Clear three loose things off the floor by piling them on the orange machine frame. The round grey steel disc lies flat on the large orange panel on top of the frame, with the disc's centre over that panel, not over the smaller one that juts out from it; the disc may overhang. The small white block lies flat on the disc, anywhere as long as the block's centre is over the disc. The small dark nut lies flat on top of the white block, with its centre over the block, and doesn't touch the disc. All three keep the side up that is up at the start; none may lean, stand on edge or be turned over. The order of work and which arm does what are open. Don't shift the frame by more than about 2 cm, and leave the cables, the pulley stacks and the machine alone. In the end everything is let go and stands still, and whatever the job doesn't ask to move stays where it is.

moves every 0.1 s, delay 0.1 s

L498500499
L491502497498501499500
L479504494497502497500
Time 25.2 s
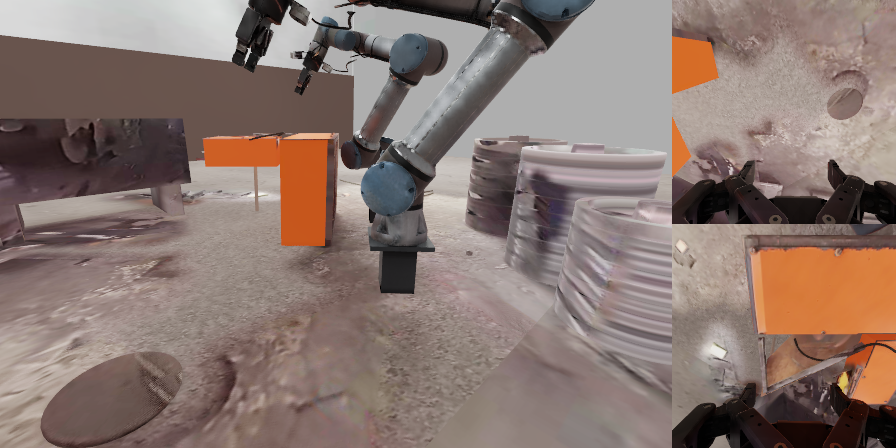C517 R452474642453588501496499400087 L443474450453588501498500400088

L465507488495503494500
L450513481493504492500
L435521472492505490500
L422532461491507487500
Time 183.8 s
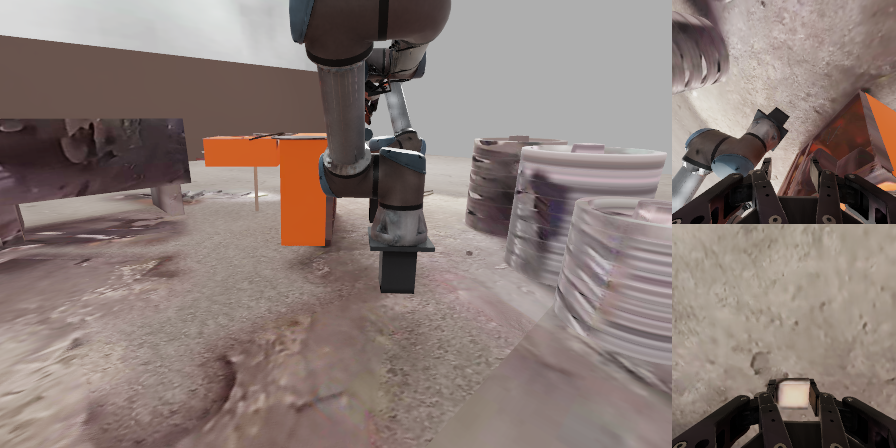C517 R512588753479597485559500419041 L521508553513582556418541460051

L600581529476502482500
L581567520480502486500
L595580512475501485500
L604591500471501485500
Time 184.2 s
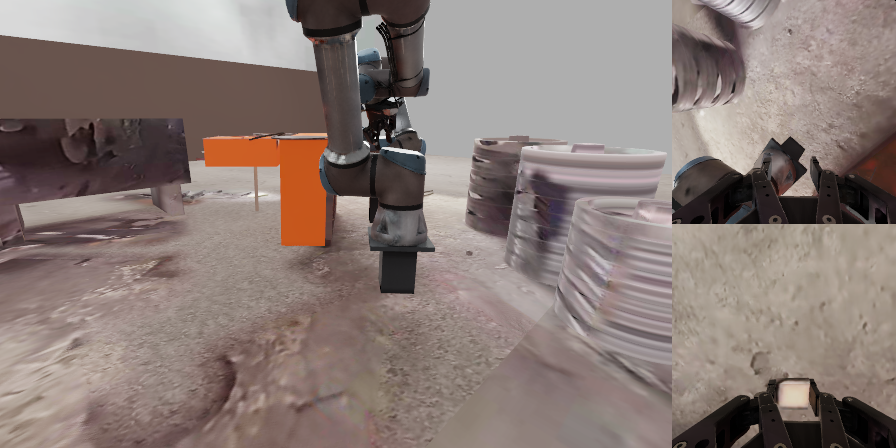C517 R512588753479597485559500419041 L543525562526587541423545454051

L584574496476500489500
L593586484471500490500
L595593469468499492500
L576575472474499494500
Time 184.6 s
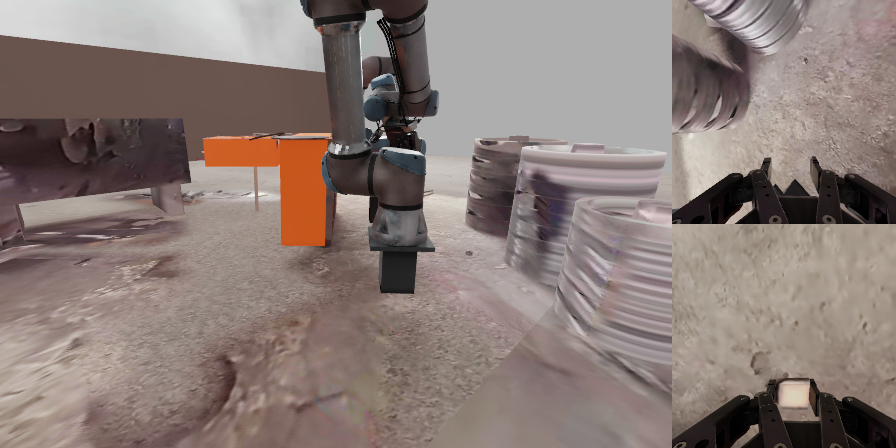C517 R512588753479597485559500419041 L565544561536591522428542445051

L578583459471498495500
L575585447470497498500
L574590435467497500500
L556571445474498501500
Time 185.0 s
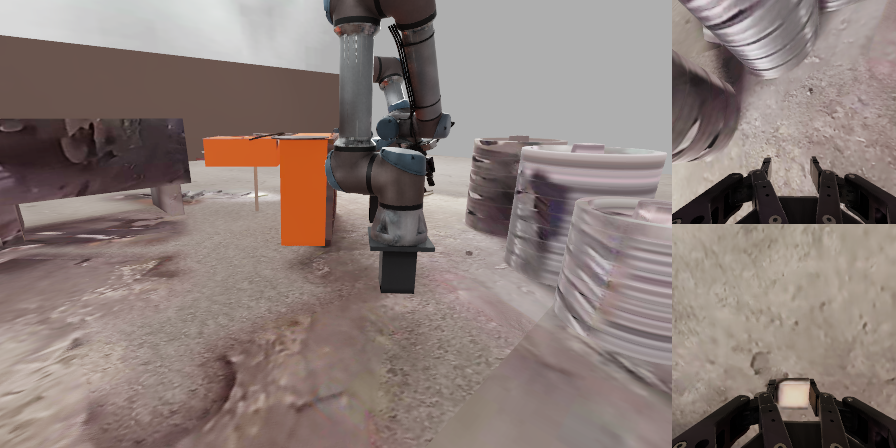C517 R512588753479597485559500419041 L584564553540592500430531435051

L549568440474498503500
L540562440476498504500
L534558440477497505500
L527551445480497505500
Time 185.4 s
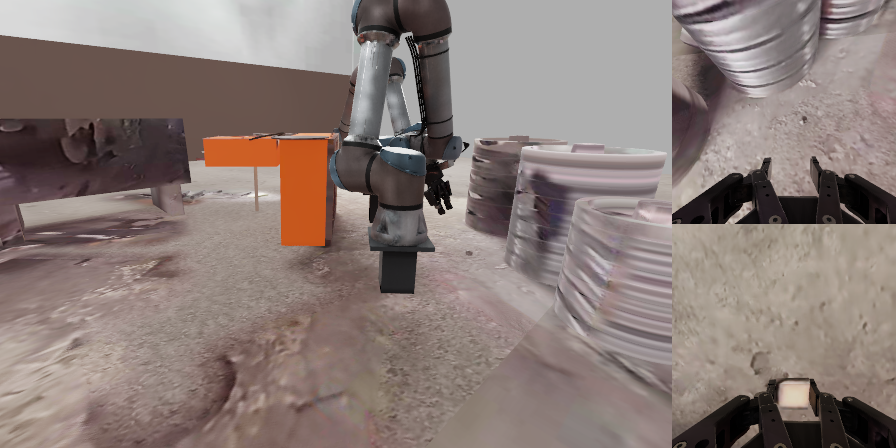C517 R512588753479597485559500419041 L598581538539590480431514429051

L519539456485498504500
L512526471490499503500
L506515482494499502500
L503508491497500501500
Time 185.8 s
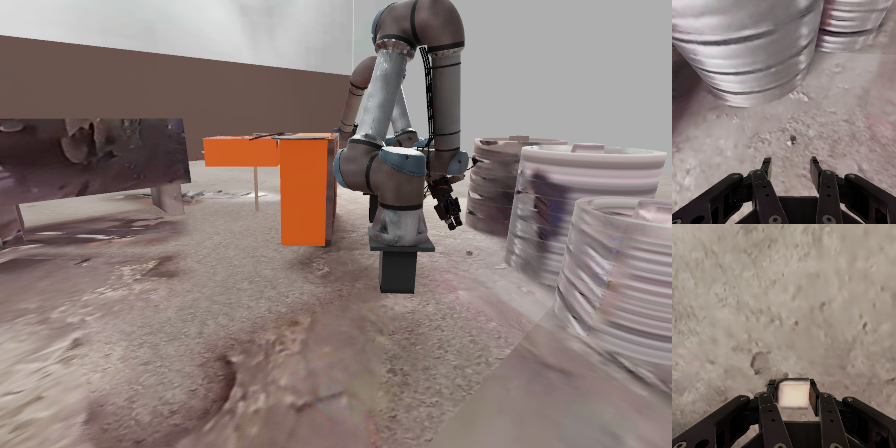C517 R512588753479597485559500419041 L603592527536588469432502426051

L501504495
L500502498
hold
hold
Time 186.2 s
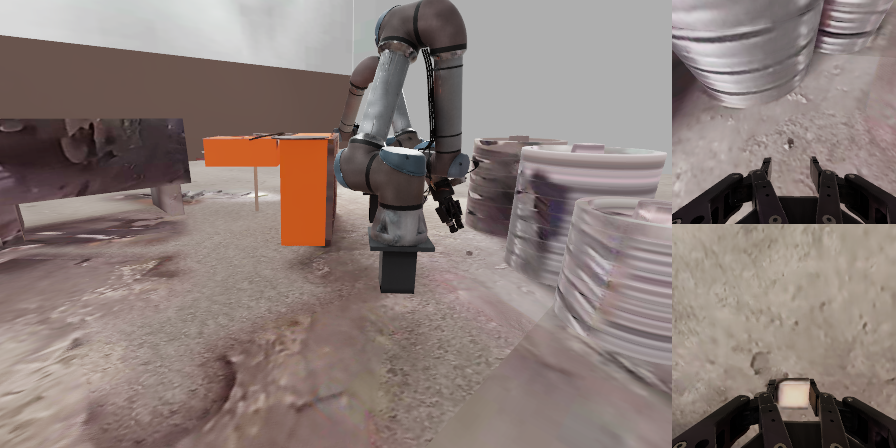C517 R512588753479597485559500419041 L604593526536588468432500426051

hold
R495495500500499500490
R481482499500497500490
R461461497500494500490
R437434492500491500490
R415408482500488500490
R428421483500490500490
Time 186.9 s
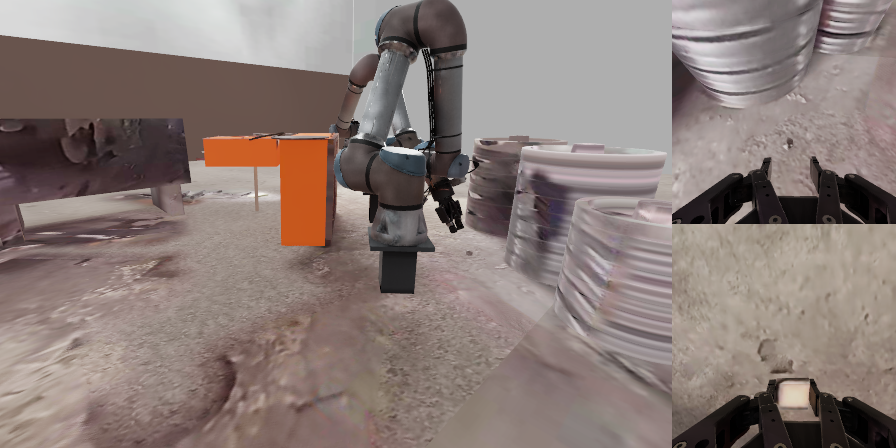C517 R504581753480597484562500422041 L603593526536588467432500426051

R417403470500488500490
R410386454500485500490
R427406459500488500490
R422388442500486500490
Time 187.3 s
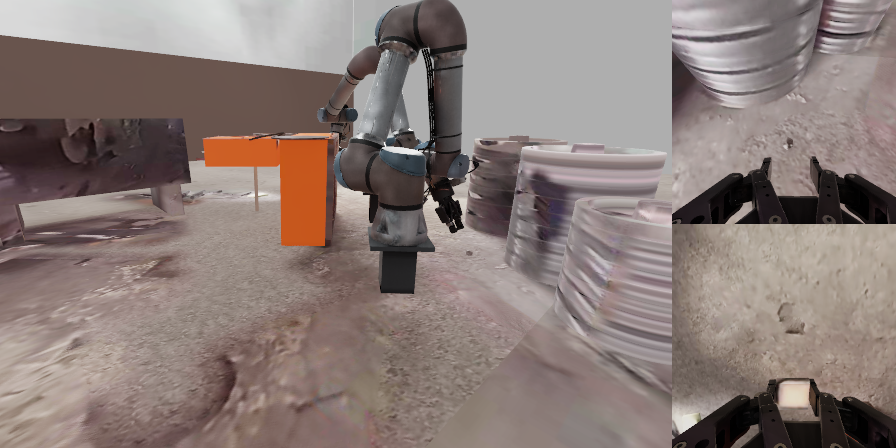C517 R484558746482597482570500428041 L603593526536587467432500426051

R445416453500489500490
R441399435500487500490
R458423449500490500490
R456405431500488500490
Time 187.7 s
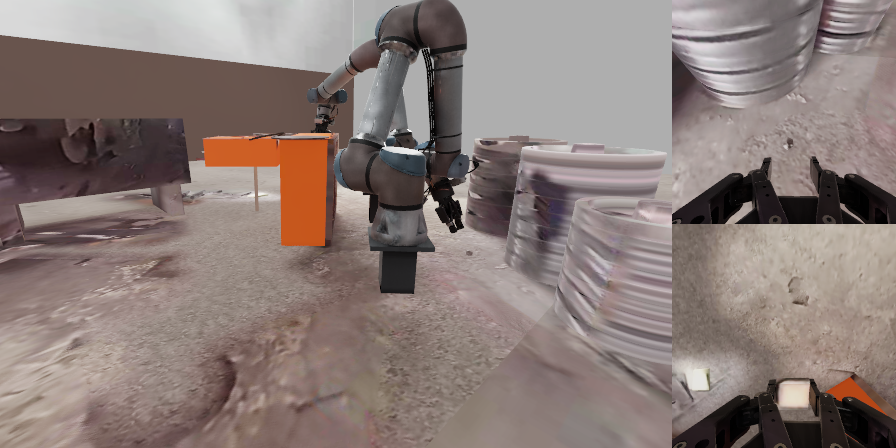C517 R468536734484597480577499436041 L603593526536587467432500426051

R460394417500487501490
R470413430500489501490
R476408421500488501490
R485413422500489500490
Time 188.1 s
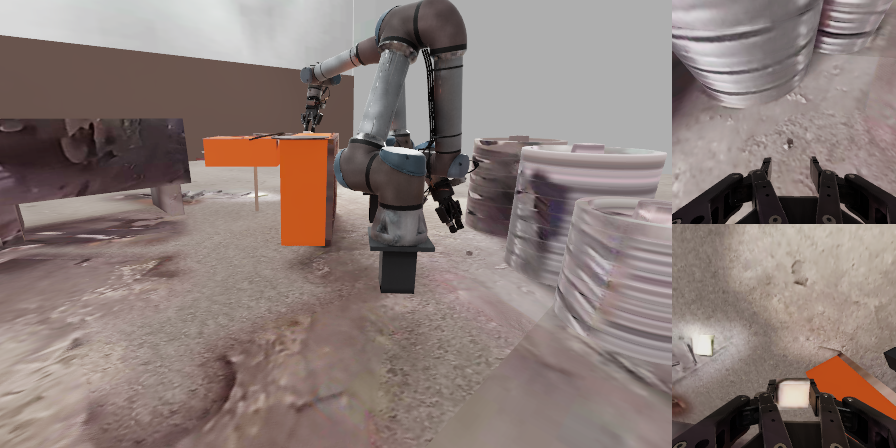C517 R458513717486597479583500444041 L603593526536587467432500426051

R491420425500489500490
R496435439500491500490
R499456458500494500490
R501473475500497500490
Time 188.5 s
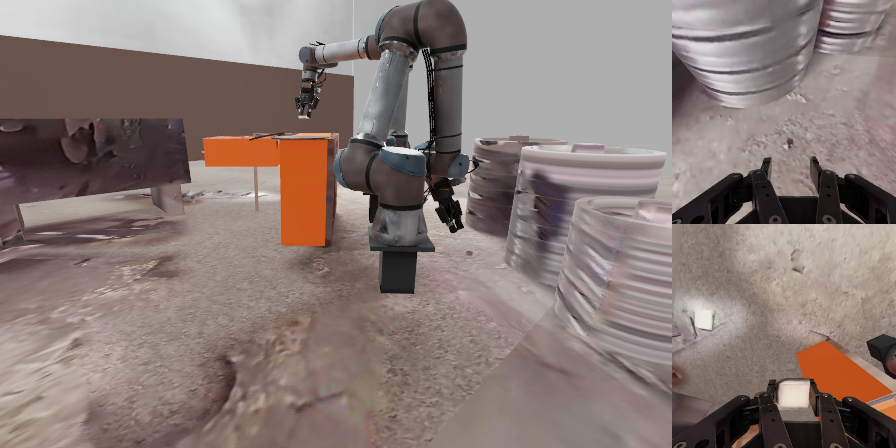C517 R455495700488597477588500452041 L603593526536588467432500426051

R501485487
R500492493
R500496497
R500497498
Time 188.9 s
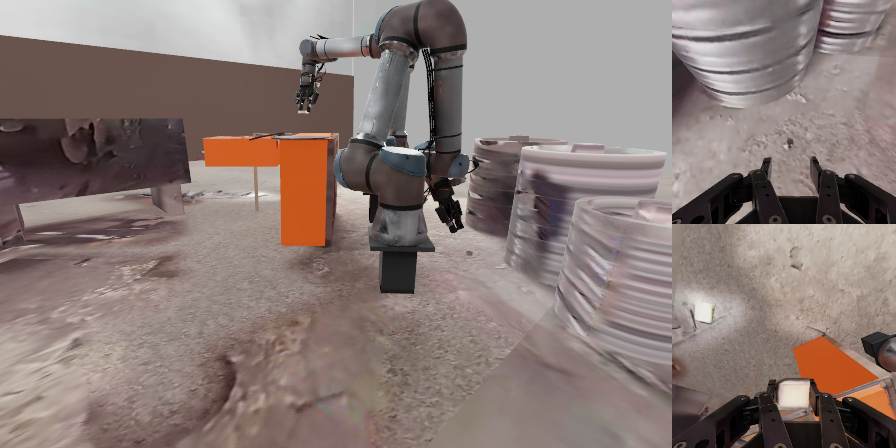C517 R455490696488597477589500453041 L603593526536588467432500426051

R500498499
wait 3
R498499496500499500490
R490501485500495500490
R479504467500490500490
R466508445500484500490
R456512421500478500490
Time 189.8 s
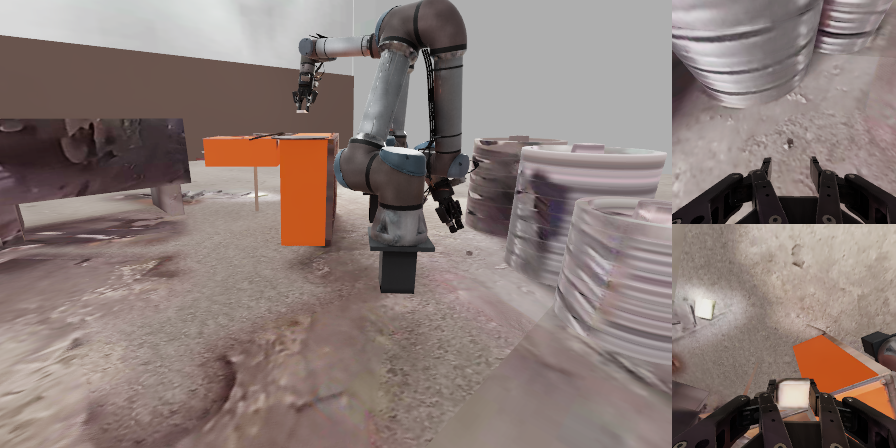C517 R453490692489597477590500457041 L603593526536588467432500426051

R450516397500472500490
R449519375500467500490
R462516397500473500490
R467517383500471500490
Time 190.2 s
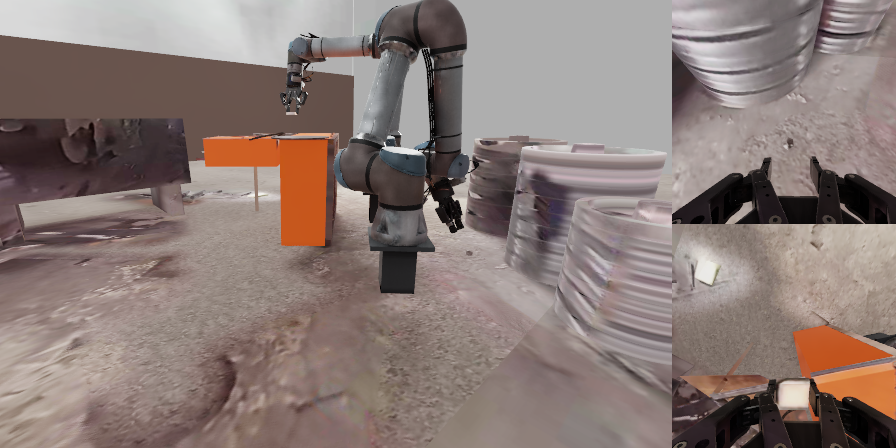C517 R441493670494597475597500477041 L603593526536588467432500426051

R475519370500468500490
R483515394500474500490
R490517377500470500490
R501519366500467500490
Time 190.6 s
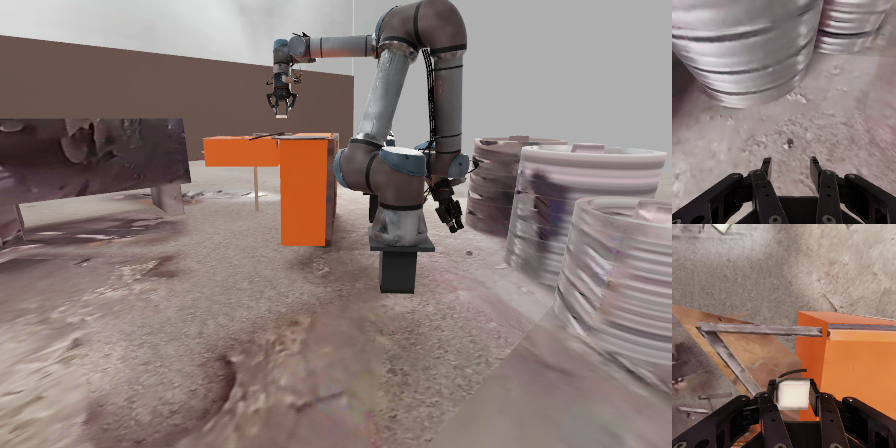C517 R434497642500597474600500501041 L603593526536588467432500426051

R504516391500473500490
R514518380500469500490
R525519375500468500490
R523515401500474500490
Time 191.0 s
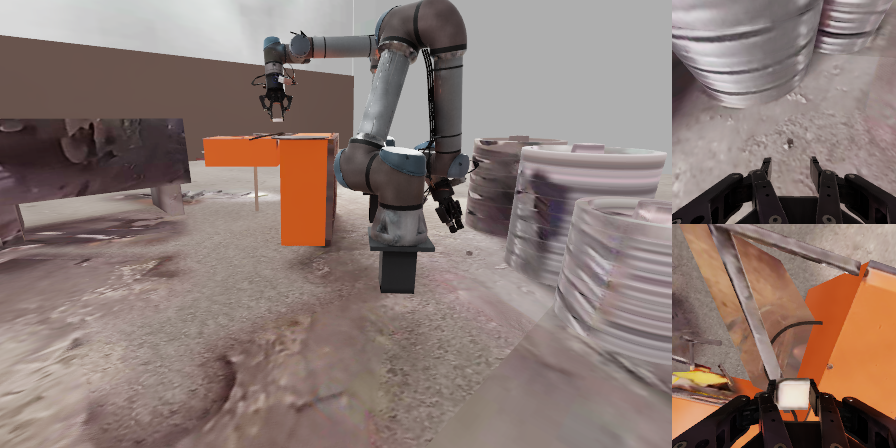C517 R435500613507597475597500526041 L603593526536588467432500426051

R533516396500472500490
R541516398500472500490
R547516399500471500490
R550516406500473500490
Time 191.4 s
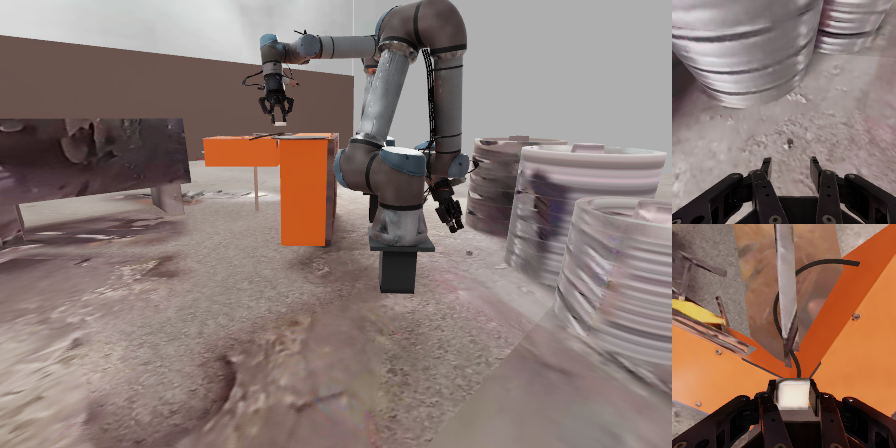C517 R442504587512597478588500548041 L603593526536588467432500426051

R546514421500477500490
R537511442500483500490
R525508463500489500490
R515505479500493500490
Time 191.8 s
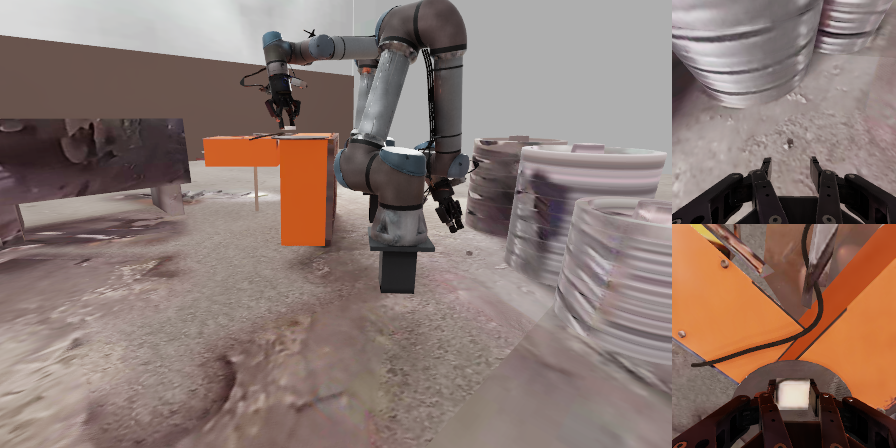C517 R453507567516597480577500564041 L603593526536588467432500426051

R508503490500496500490
R504502495
R502502498
hold
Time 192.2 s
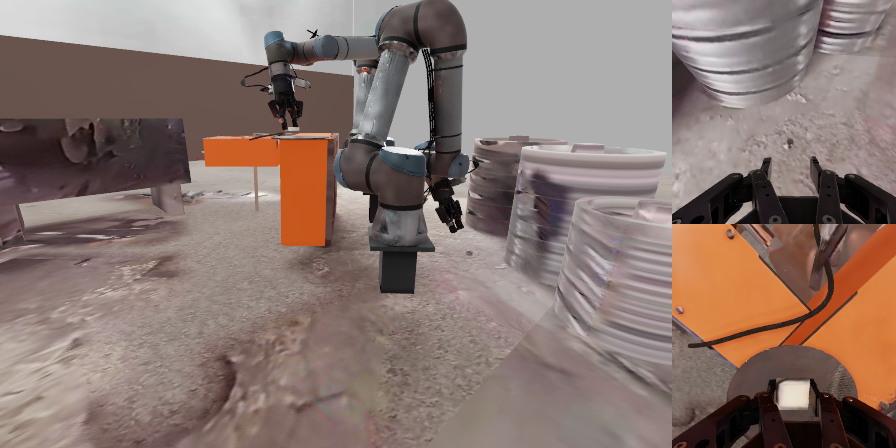C517 R455508563517597481574500567041 L603593526536588467432500426051

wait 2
R500502500
R500503500
R500504500
R500504500
R500504500
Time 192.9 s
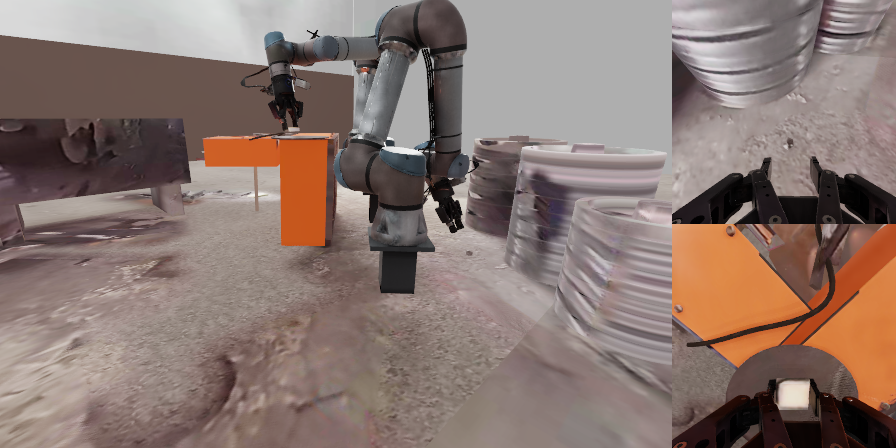C517 R455508563517597481574500568041 L603593526536588467432500426051

R500505500
R500504500
R500504500
R500504500
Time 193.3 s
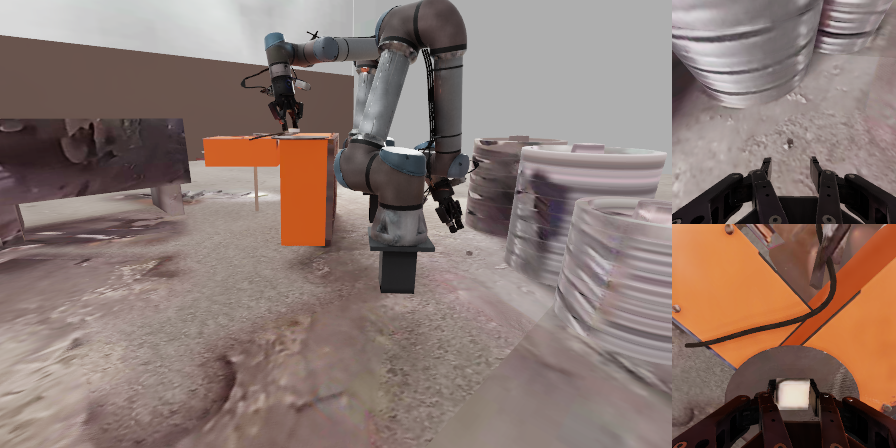C517 R455509563517597481574500568041 L603593526536588467432500426051

R500505500
R500505500
R500504500
R500504500
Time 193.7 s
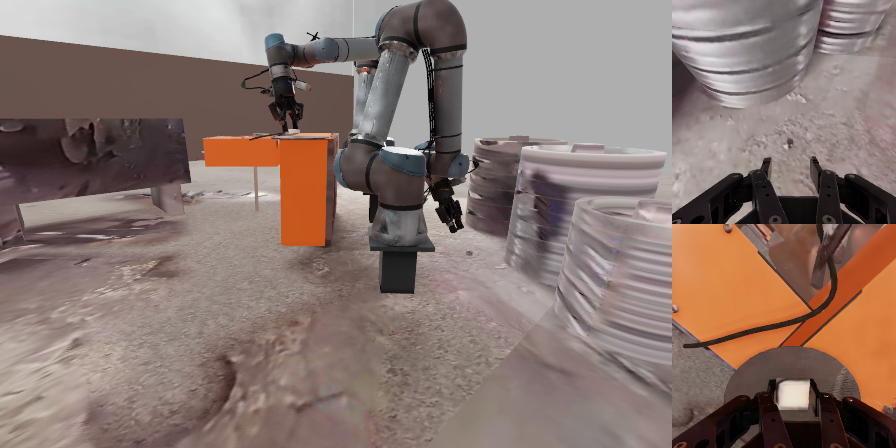C517 R456510563517597481574500568041 L603593526536588467432500426051

R500505500
R500504500
R500505500
R500504500
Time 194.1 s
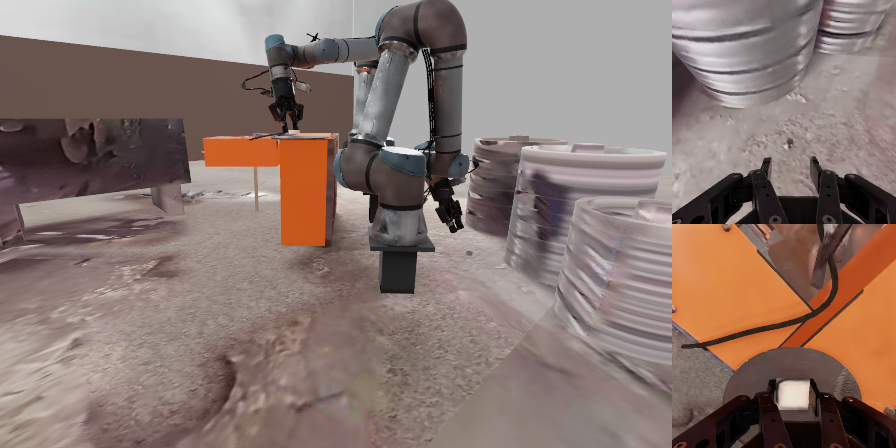C517 R456511563517597481574500568041 L603593526536588467432500426051

R500504500
R499504500
R499503500
R499503500
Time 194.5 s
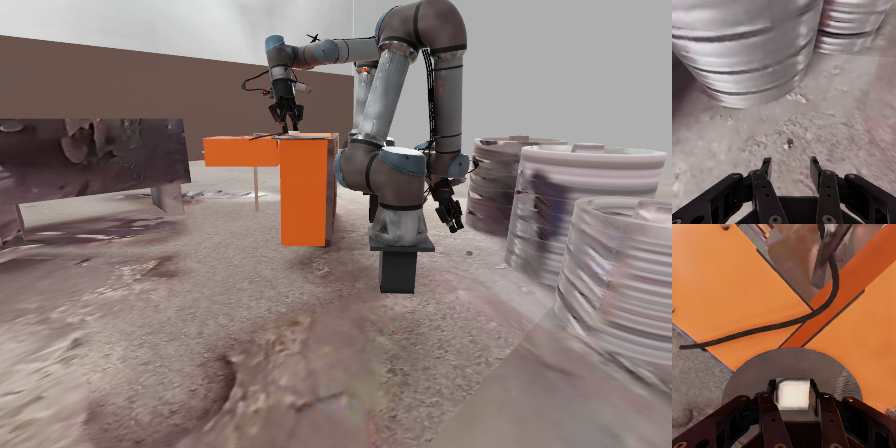C517 R456511563517597481574500568041 L603593526536588467432500426051

R500502500
R500502500
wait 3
R500501500500500499523
R500501500500500499523
R500501500500500499523
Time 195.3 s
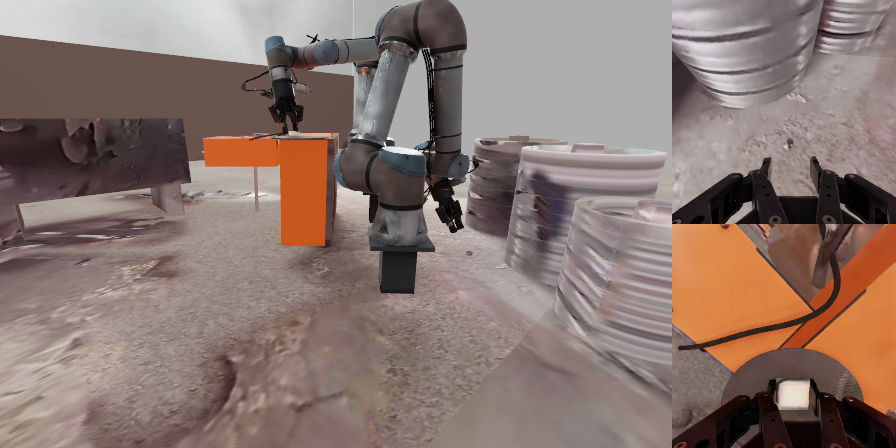C517 R456512563517597481574500568041 L603593526536588467432500426051

R500500500500500500523
R500500500500500500520
R499499500
hold
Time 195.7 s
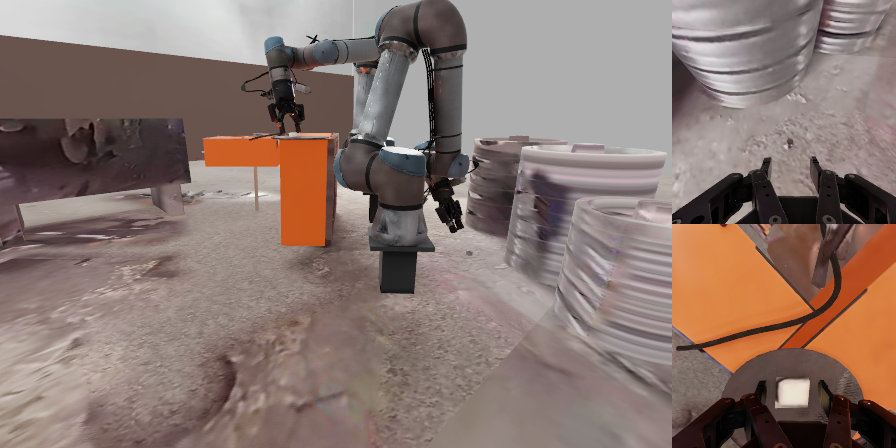C517 R456512563518597481574500568064 L603593526536588467432500426051

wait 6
R500494501
R500488501
R501475501500500500512
R501463500500500500512
R501451500500500500524
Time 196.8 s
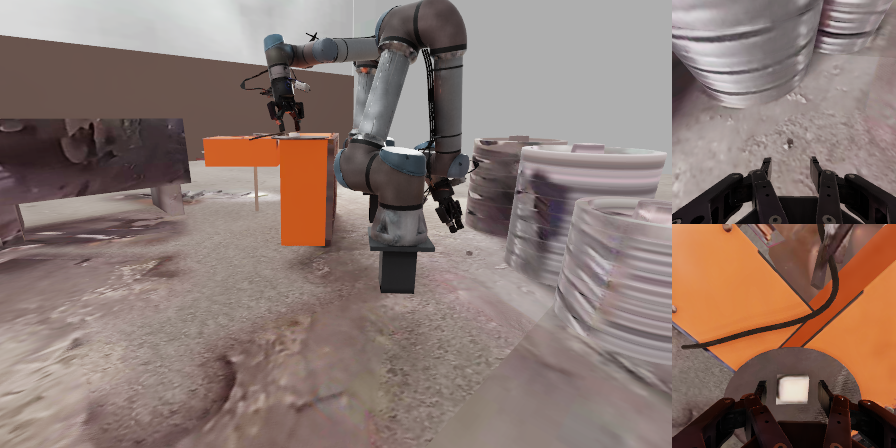C517 R455509563518597481574500568064 L603593526536588467432500426051

R501444500500500500524
R501455500500500500514
R501468500500500500512
R501482500
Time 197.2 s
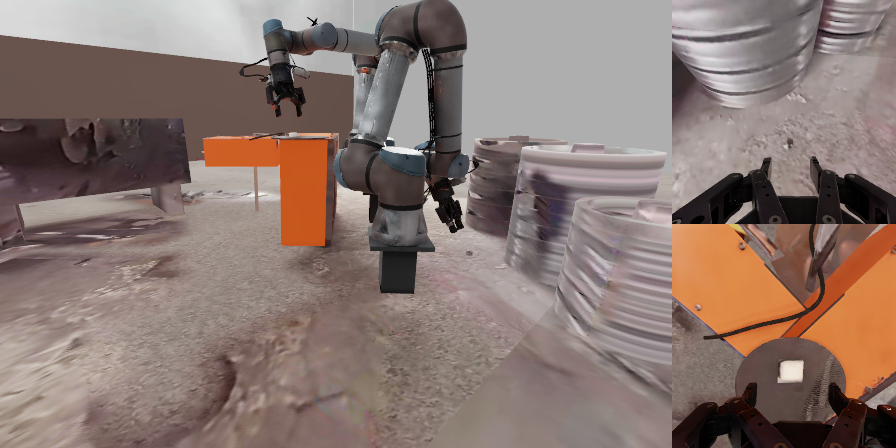C517 R455498563518597481574499568087 L603593526536588467432500426051

R501491500
R500496500
hold
hold
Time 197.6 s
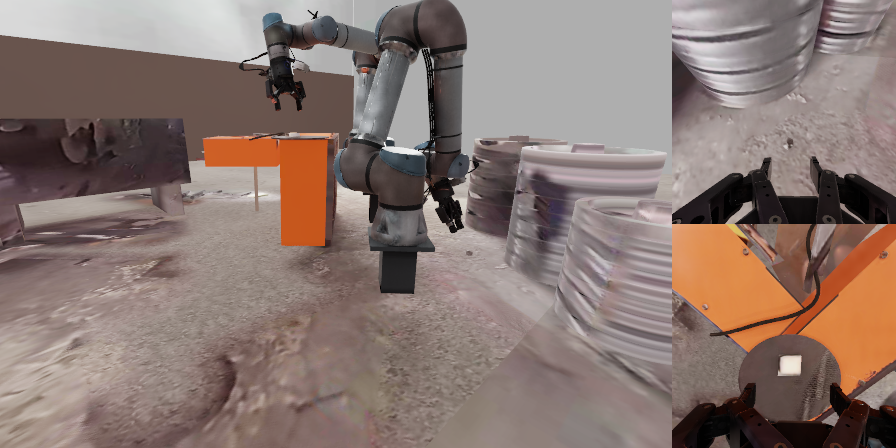C517 R455494563518597481574499568088 L603593526536588467432500426051

R500502500
R500503500
R500503500
R500503500
R500503500
hold
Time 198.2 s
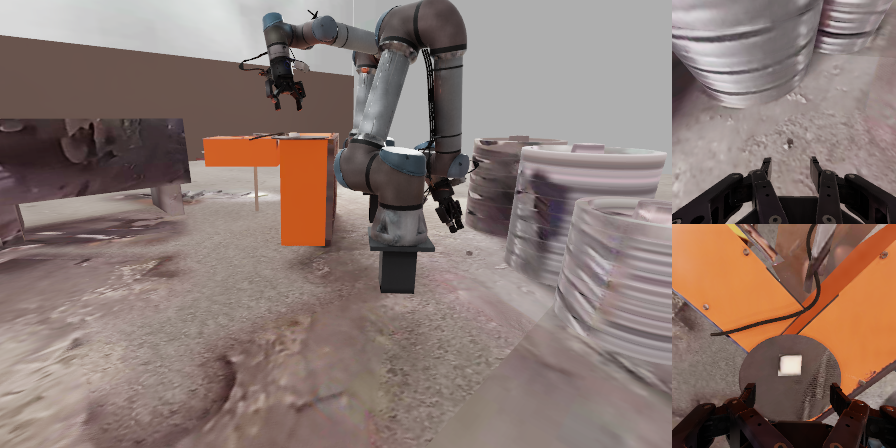C517 R455494563518597481574499568088 L603593526536588467432500426051

hold
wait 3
R498498505500501500500
R491497518500504500500
R482494538500509500500
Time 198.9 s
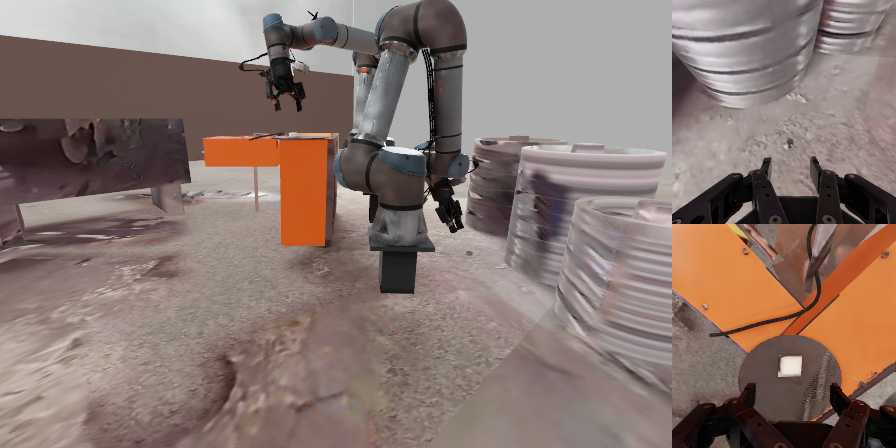C517 R455495564518597481574499568088 L603593526536588467432500426051

R472491564500514500500
R466488590500519500500
R464486615500524500500
R473488596500520500500
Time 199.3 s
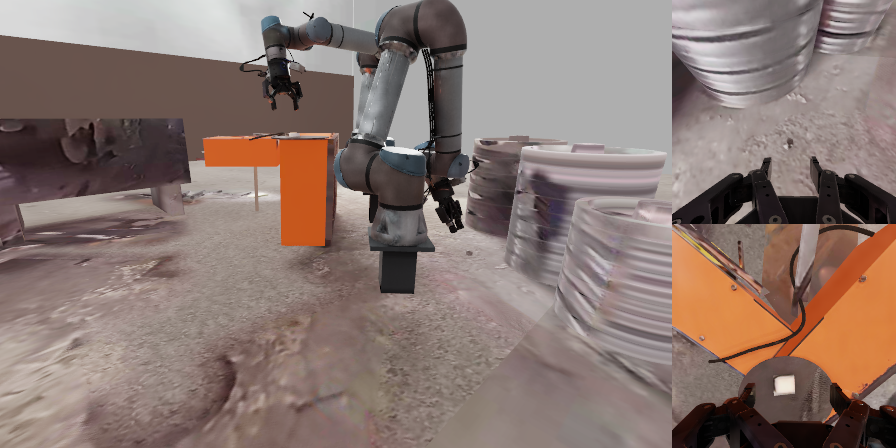C517 R449493577516597480580499560088 L603593526536588467432500426051

R478487611500522501500
R487485624500525501500
R492488601500520500500
R501486616500523500500
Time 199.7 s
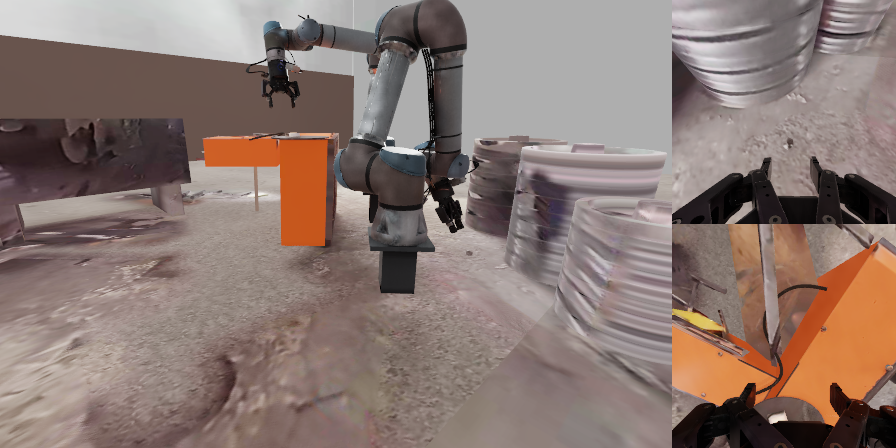C517 R443490603511597477590500544088 L603593526536588467432500426051

R511485625500525500500
R512488601500521500500
R522487609500523500500
R532486609500523500500
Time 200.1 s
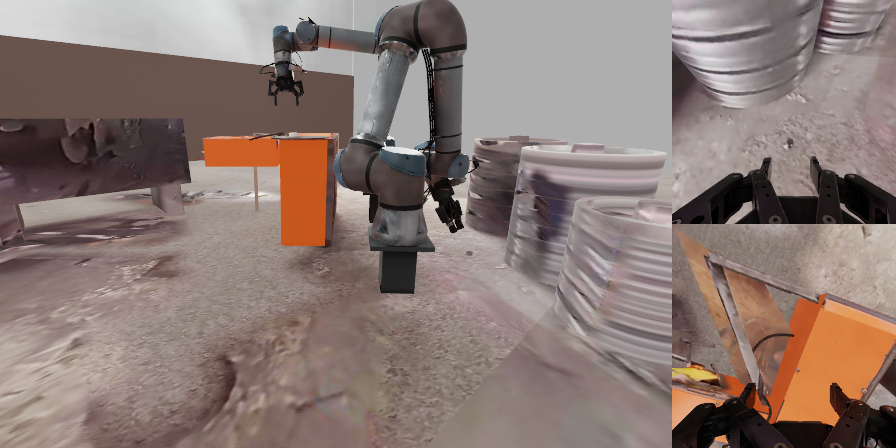C517 R444487631507597475597500526088 L603593526536588467432500426051

R540486610500524500500
R545486604500523500500
R544488588500520500500
R536491565500515500500
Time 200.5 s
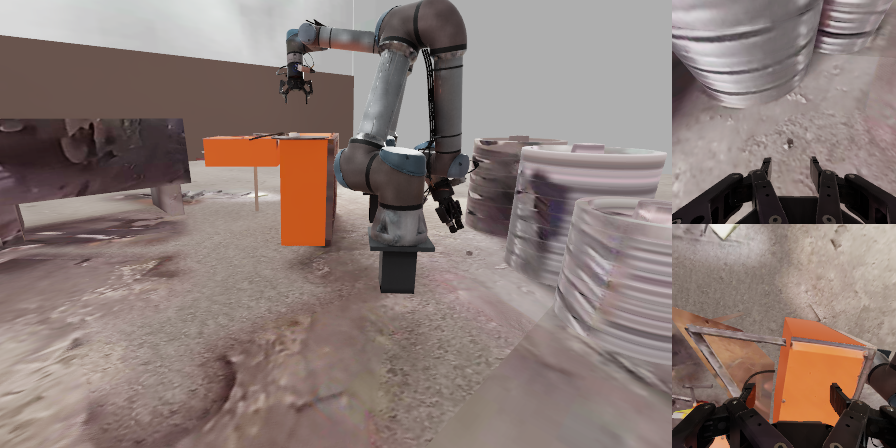C517 R452484657502597474600500507088 L603593526536588467432500426051

R525494542500510500500
R515496524500506500500
R508497512500503500500
R504498506
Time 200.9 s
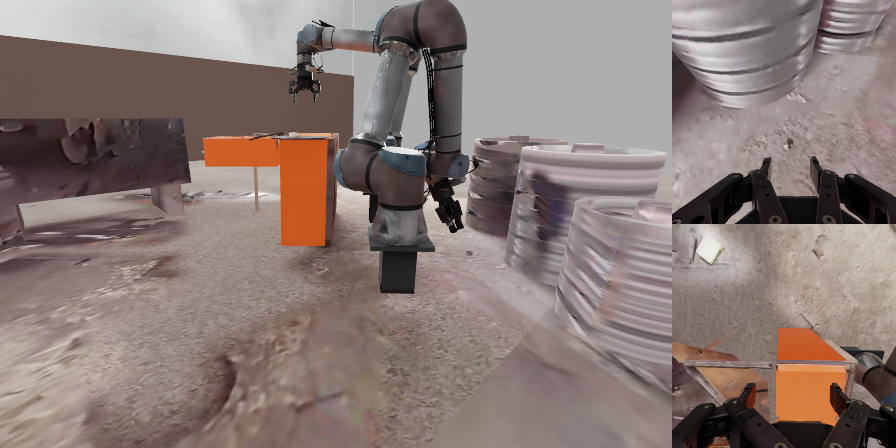C517 R459482669499597474600500497088 L603593526536588467432500426051

R502498503
hold
hold
hold
